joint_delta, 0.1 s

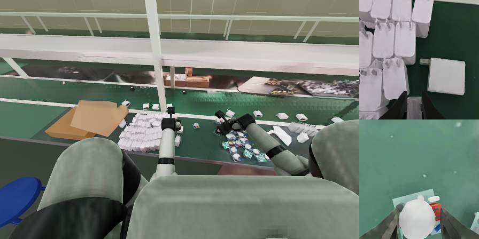R joints -6 35 -16 -106 5 56 -30, 550 -203 71, 42 28 -86, 59 -81 3, 37. L joints 14 -11 -9 -114 -16 64 0, 566 109 97, 65 -1 -76, -1 -100 1, 13. Torso joints 680. Base. Camera 62 59 669, 70 0 -72, 1 -100 0

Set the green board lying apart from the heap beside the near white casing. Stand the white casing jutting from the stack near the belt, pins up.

R519480492469503529530463 L475488498539500486497487 B500500500
